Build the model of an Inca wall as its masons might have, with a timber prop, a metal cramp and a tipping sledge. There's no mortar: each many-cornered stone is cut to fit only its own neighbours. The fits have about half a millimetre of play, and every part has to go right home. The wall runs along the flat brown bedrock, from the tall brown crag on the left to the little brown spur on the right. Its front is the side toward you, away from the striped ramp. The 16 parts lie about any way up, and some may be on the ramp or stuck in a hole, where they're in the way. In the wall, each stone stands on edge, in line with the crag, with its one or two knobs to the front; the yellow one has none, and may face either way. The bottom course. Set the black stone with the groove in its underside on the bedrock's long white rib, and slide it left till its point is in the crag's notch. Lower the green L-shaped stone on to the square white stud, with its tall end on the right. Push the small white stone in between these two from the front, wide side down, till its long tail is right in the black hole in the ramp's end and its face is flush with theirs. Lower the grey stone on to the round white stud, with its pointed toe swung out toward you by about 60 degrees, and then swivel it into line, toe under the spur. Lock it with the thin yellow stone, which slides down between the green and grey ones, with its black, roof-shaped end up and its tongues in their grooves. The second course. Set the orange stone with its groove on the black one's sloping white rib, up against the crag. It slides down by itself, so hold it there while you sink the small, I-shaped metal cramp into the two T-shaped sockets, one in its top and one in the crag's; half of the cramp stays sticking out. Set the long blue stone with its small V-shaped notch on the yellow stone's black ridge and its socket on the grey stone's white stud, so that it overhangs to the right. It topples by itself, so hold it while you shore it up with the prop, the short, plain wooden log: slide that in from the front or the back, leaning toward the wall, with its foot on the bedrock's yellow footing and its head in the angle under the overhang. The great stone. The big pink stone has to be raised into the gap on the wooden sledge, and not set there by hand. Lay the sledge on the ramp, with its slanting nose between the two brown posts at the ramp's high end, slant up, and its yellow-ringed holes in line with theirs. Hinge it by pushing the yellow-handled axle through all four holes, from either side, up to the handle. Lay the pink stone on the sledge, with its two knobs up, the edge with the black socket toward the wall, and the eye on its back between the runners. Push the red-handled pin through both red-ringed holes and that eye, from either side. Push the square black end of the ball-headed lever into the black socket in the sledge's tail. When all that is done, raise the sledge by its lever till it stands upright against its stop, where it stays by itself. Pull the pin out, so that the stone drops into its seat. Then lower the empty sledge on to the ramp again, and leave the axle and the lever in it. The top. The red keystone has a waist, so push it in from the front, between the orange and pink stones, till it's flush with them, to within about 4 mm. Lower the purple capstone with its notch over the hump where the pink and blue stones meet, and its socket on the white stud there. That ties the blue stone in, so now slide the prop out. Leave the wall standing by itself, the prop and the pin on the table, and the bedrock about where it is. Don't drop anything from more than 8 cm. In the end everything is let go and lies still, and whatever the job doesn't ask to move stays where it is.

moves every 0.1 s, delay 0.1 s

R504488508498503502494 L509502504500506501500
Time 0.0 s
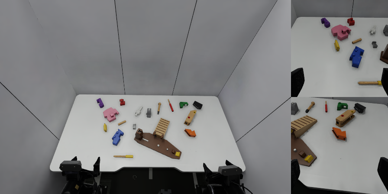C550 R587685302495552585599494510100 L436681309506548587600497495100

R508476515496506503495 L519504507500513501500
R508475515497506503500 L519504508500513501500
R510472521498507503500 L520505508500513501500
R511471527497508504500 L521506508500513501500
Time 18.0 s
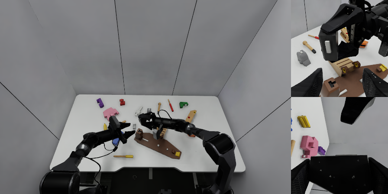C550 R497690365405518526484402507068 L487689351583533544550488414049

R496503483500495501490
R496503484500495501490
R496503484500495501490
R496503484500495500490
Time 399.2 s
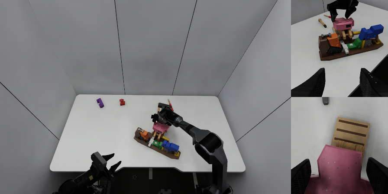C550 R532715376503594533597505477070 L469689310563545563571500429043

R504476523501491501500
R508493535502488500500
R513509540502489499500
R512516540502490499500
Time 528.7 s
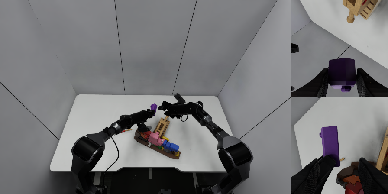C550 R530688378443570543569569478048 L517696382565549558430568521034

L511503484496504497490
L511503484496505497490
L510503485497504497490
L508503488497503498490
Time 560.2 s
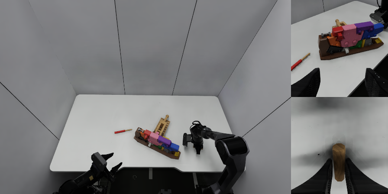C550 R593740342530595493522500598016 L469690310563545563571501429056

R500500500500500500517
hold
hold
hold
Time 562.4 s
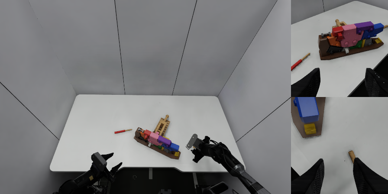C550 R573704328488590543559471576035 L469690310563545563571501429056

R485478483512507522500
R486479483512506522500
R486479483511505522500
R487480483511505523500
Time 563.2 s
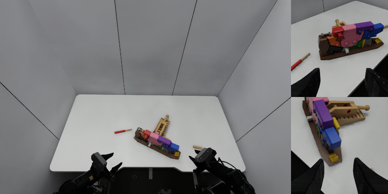C550 R565695316460565564577485563035 L469690310563545563571501429056

R496489495505501511500
R497490496504501510500
R497490495504501511500
R497489494504501512500
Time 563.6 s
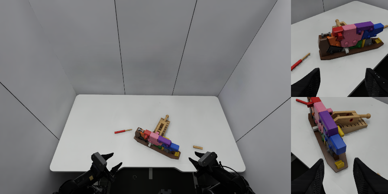C550 R564692313453556568579492561035 L469690310563545563571501429056

R497489494505501512500
R498490496505501510500
R499492498504500507500
R500493500503500504500
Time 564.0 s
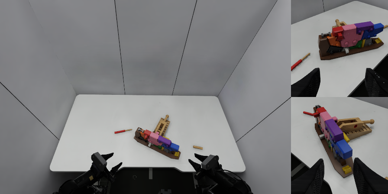C550 R562691310447548570580499560035 L469690310563545563571501429056

R500494501502500503500
R500494502
R500495502
R500495501
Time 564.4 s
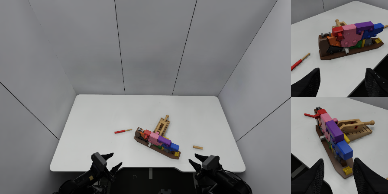C550 R563691310447547570580500560035 L469690310563545563571501429056

R500496501
R500497500
hold
hold
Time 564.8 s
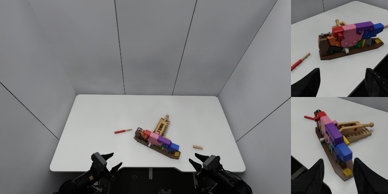C550 R563690311446545571580500560035 L469690310563545563571501429056

hold
hold
hold
hold
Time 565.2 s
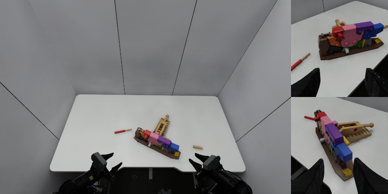C550 R563690311446545571580500560035 L469690310563545563571501429056

hold
hold
hold
hold
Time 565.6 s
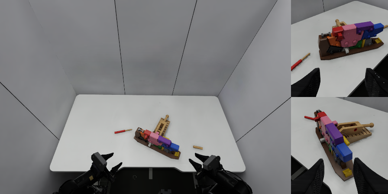C550 R563690311446545571580500560035 L469690310563545563571501429056

hold
hold
hold
hold
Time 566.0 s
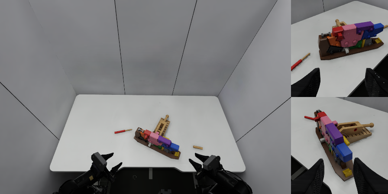C550 R563690311446545571580500560035 L469690310563545563571501429056

done
